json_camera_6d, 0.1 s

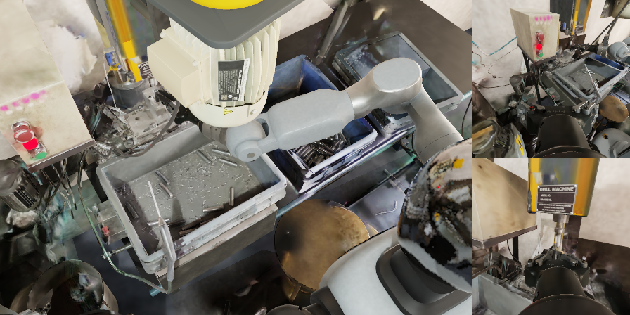R -206 -170 1080, -77 -45 45, 62 -70 36, 10. L -385 237 739, 4 -35 93, 100 3 -3, 102. Camera 1031, 0 -54 -84
{"right": {"position": [-0.206, -0.170, 1.080], "rotation": [-0.157, -0.551, -0.819, 0.615, -0.703, 0.356], "gripper": 0.010}, "left": {"position": [-0.385, 0.237, 0.739], "rotation": [0.023, -0.935, -0.355, 0.999, 0.035, -0.025], "gripper": 0.102}}

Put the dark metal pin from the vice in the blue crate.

{"right": {"position": [-0.198, -0.169, 1.062], "rotation": [-0.149, -0.540, -0.828, 0.615, -0.706, 0.350], "gripper": 0.000}, "left": {"position": [-0.385, 0.237, 0.739], "rotation": [0.023, -0.935, -0.355, 0.999, 0.035, -0.025], "gripper": 0.102}}
